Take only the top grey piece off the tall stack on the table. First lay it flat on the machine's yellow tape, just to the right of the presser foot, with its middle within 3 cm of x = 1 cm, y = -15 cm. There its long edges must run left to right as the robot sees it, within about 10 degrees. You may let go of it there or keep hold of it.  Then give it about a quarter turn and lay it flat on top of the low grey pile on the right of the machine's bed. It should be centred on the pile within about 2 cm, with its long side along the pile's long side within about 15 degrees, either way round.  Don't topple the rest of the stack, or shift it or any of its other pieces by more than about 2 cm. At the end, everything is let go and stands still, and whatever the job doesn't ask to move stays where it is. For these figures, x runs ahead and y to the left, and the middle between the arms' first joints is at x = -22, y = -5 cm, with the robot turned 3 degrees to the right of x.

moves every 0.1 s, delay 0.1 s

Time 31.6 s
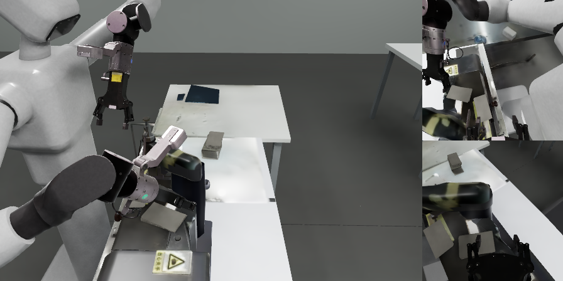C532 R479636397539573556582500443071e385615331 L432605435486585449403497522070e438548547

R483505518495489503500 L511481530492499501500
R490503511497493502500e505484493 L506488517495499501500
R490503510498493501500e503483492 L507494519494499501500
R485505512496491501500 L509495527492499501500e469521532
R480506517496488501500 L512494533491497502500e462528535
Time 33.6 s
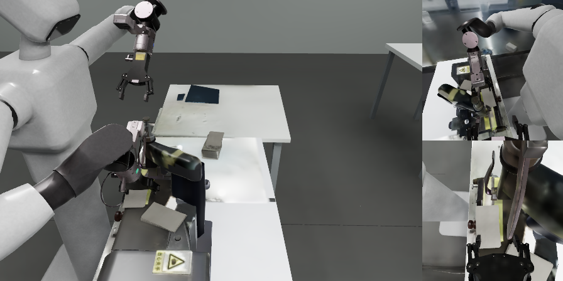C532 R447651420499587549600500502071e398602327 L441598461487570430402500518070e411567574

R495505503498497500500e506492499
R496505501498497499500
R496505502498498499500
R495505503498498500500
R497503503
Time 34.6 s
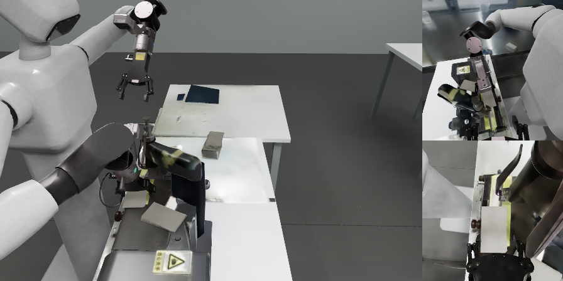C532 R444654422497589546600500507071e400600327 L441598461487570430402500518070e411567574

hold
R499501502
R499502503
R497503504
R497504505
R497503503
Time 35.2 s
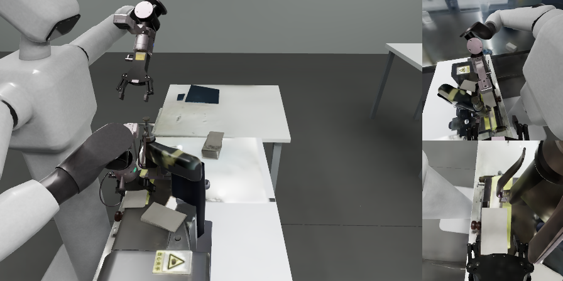C532 R444655423497589546600500507071e401600328 L441598461487570430402500518070e411567574

R497504503e503496500
R497505504e504497500
R499503503
R499503503
R499505503
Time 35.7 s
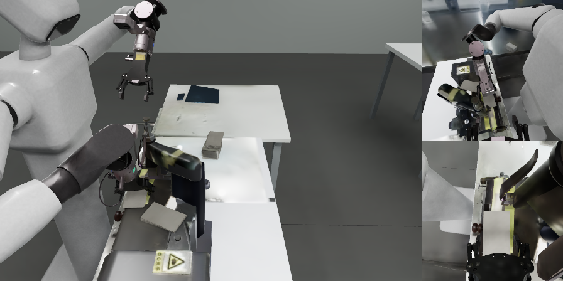C532 R442657425497589546600500507071e402600328 L441598461487570430402500518070e411567574

R498504502
R498504502
R499505502
R499505501
R500505500
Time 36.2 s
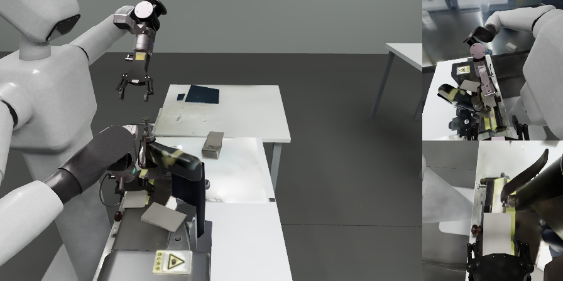C532 R442659426497589546600500508071e403601329 L441598461487570430402500518070e411567574

R500505500
R500505500
R499505500
R499506499
R500500500500500500500
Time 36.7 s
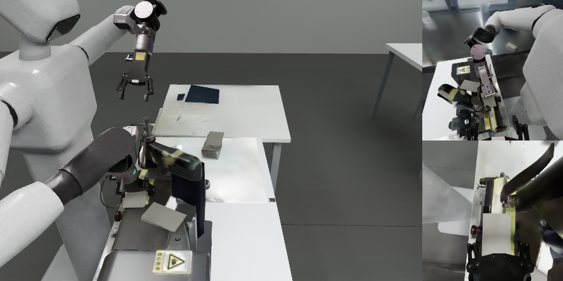C532 R442659427497589546600499508071e403602329 L441598461487570430402500518070e411567574

hold
R500500500
hold
R500500500500500500494
R500500499500500500494
R500500499500500500488
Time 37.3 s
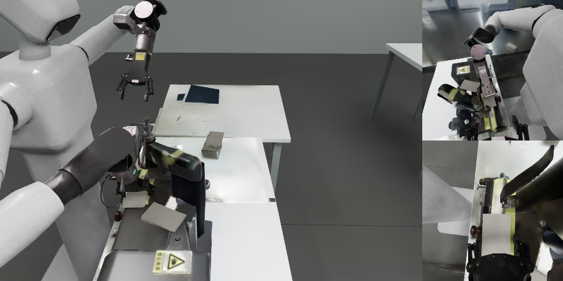C532 R443659427498589546600499508068e403602329 L441598461487570430402500518070e411567574

R500500499500500500488
R499501500500500500488
R499501500500500500489
R499501500500500501494
R499501500500500501494
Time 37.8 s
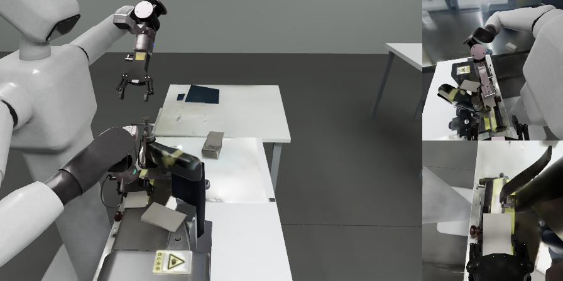C532 R443659427498589546600498508061e402601329 L441598461487570430402500518070e411567574

R499501500500500500494
R499501500500500500504
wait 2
R500490497
R501479495
R507477487497498498500
R510482480495495497500
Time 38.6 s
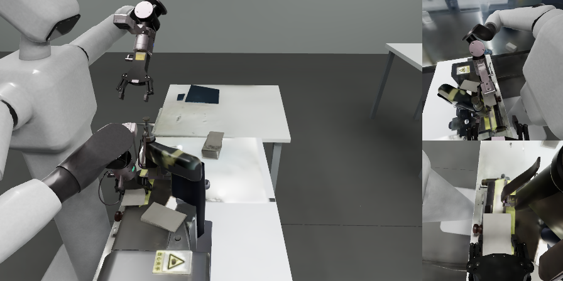C532 R442655425496589546600500509062e402599328 L441598461487570430402500518070e411567574

R512487475493490495500
R512491472491486494500
R512493474492484493500
R512494476493483493500e502480497
R513495480497483493500e499480496
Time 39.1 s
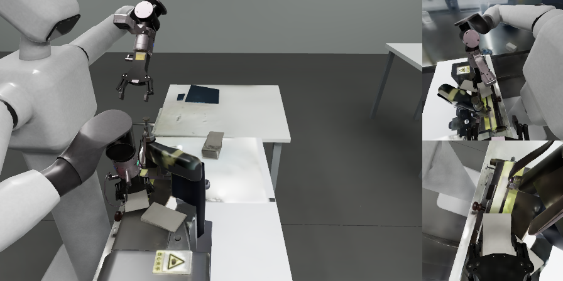C532 R446650412495594533595494532062e403593327 L441598461487570430402500518070e411567574

R515494482499482493500
R514494486502482495500
R515495490504482497500
R516496492504482500500
R518497493503482502500
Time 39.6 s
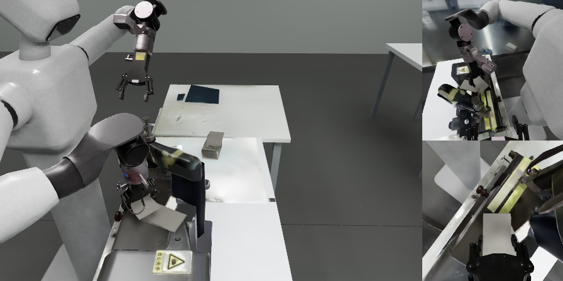C532 R452649406490594533578486561062e404586326 L441598461487570430402500518070e411567574

R521498494501482504500
R523499495500483505500
R523500496498485505500
R521501497497488505500
R517502498497490504500
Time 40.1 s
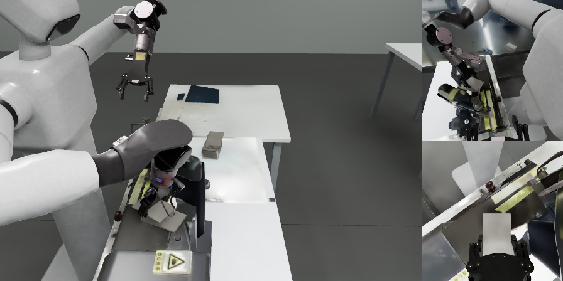C532 R460649404471591530557492582062e420574333 L441598461487570430402500518070e411567574

R511501498498494502500
R507502499498496502500e514483515
R506503500498496502500e513484515
R507504499498496501500
R507504500499497501500
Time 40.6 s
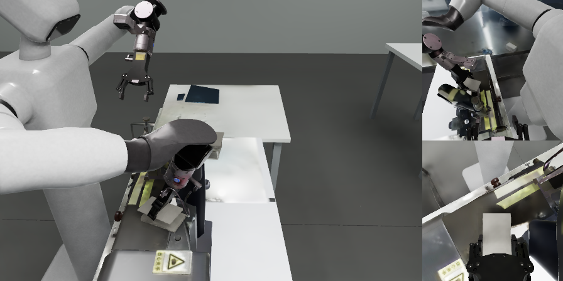C532 R465651403463590522548498588062e430565343 L441598461487570430402500518070e411567574

R505504501499497502500e512490515
R504504501499497502500e512486517
R504501499
R503499500
R502499502
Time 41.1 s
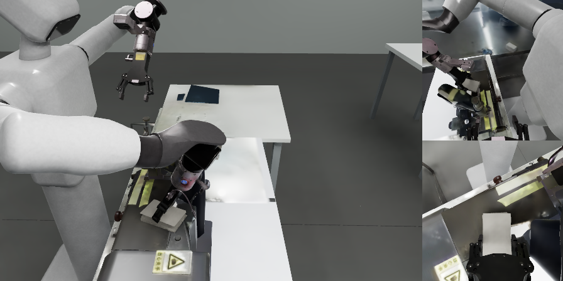C532 R466653403460590520545501589062e434562348 L441598461487570430402500518070e411567574

R501499502
R501499502
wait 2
R500500501
R500502500
R500504500e503493506
R500506500e504492508
R501505498
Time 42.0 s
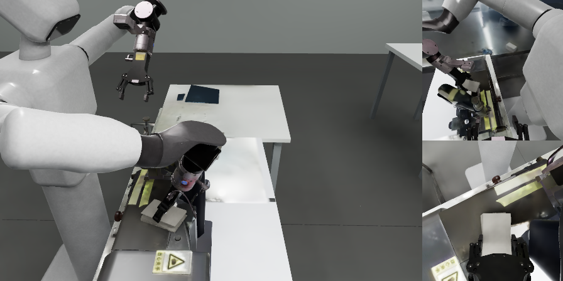C532 R466654404460590521545499589062e434561349 L441598461487570430402500518070e411567574

R500505499
R500505499
R499505499
R499505499
R500500500
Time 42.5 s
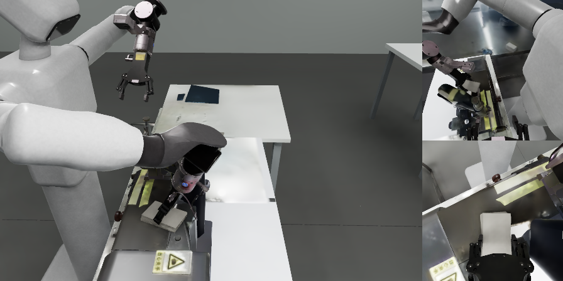C532 R466656404461590520545499589062e435560350 L441598461487570430402500518070e411567574

R500500500
hold
hold
hold
R500500499500500500514
R500500499500500500509
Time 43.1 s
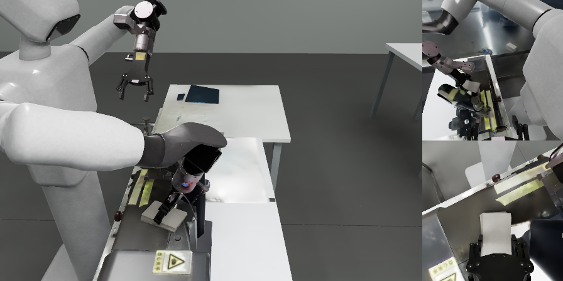C532 R466656404461590520545499589063e435560350 L441598461487570430402500518070e411567574

R500493500500500499507
R500487500
R506469497498500496500
R512455495497500493500
R511467498499500494500
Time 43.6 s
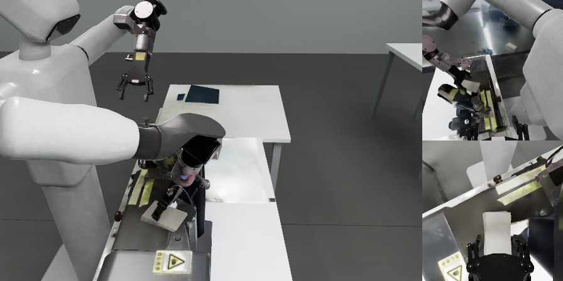C532 R468645402464592518545500589069e433556349 L441598461487570430402500518070e411567574

R504488500
hold
Re500496503
Re500496503
hold
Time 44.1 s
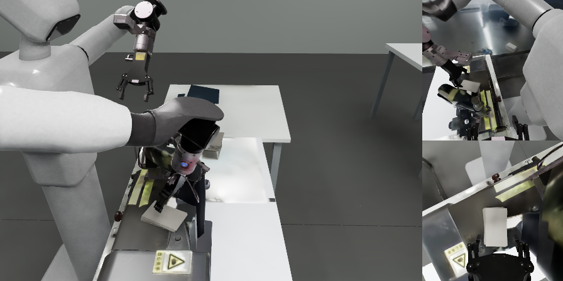C532 R469642402467593518545499589069e430553349 L441598461487570430402500518070e411567574

hold
hold
R498496492
R496493486
R496492484
R498495491
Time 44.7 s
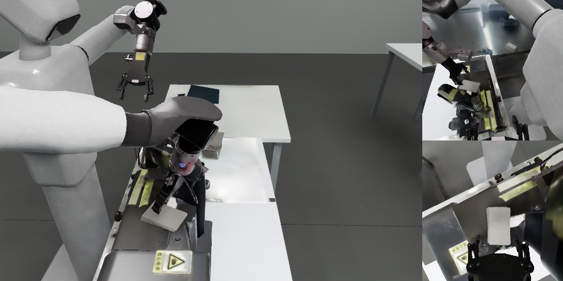C532 R468641399467593518545499589069e429552347 L441598461487570430402500518070e411567574

R499496492e496493501
R498496492e496492501
R499496492
R498497493
R498497492
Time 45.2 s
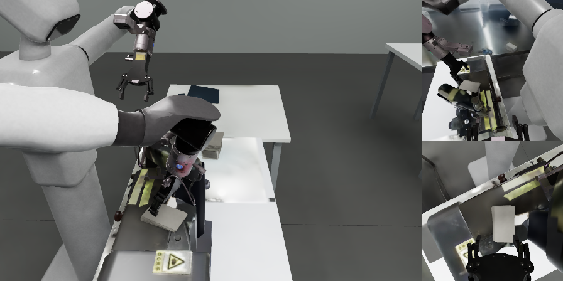C532 R468639395467593518545499589069e426550346 L441598461487570430402500518070e411567574

R498497492
R498496493
R498498496
R499499498
hold
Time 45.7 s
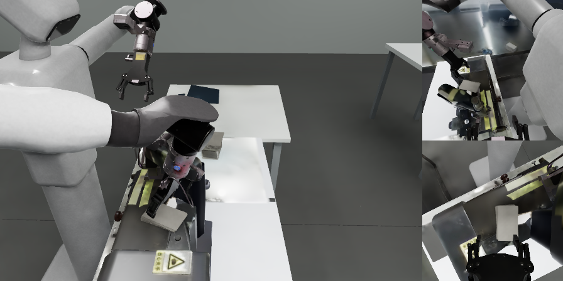C532 R467637392467593518545499589069e424549345 L441598461487570430402500518070e411567574

hold
hold
hold
hold
hold
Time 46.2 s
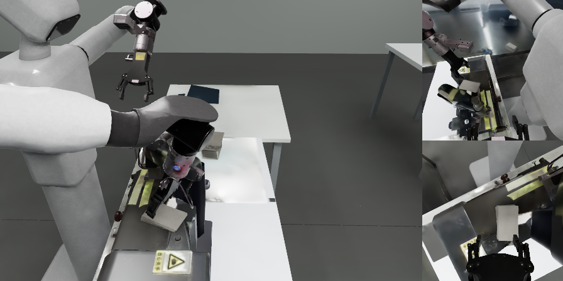C532 R467637392467593518545499589069e424549344 L441598461487570430402500518070e411567574

hold
hold
hold
hold
hold
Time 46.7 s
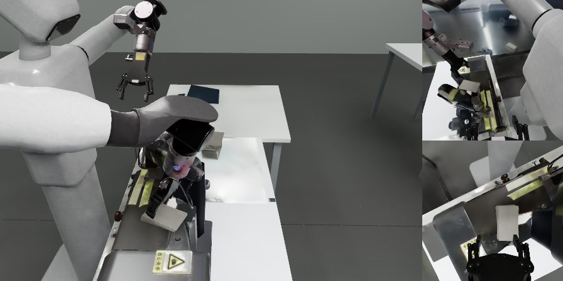C532 R467637392467593518545499589069e424549344 L441598461487570430402500518070e411567574

hold
hold
hold
hold
hold
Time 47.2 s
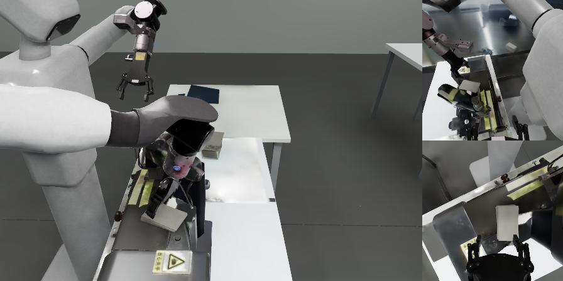C532 R467637392467593518545499589069e424549344 L441598461487570430402500518070e411567574

done
